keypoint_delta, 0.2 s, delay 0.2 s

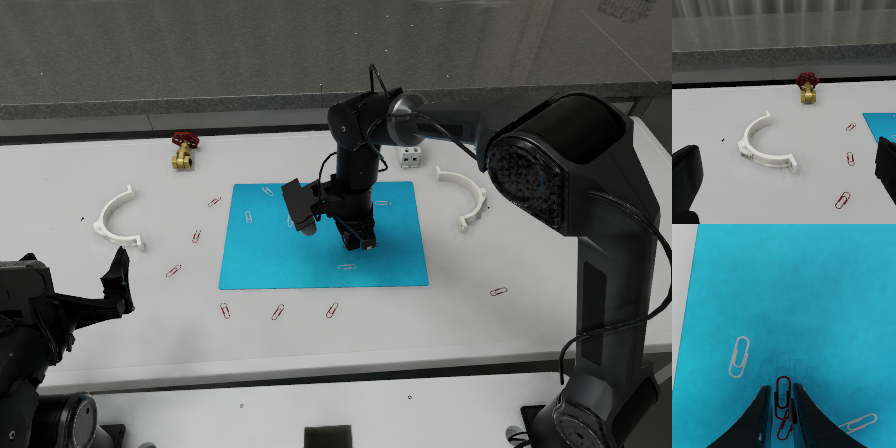R 22 564 442, 3 100 -4, -31 5 95, 8. L -313 446 316, -8 19 98, 100 4 7, 100. Camera 596, 0 76 64, 100 0 0

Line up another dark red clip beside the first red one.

R498490509485502515501500502
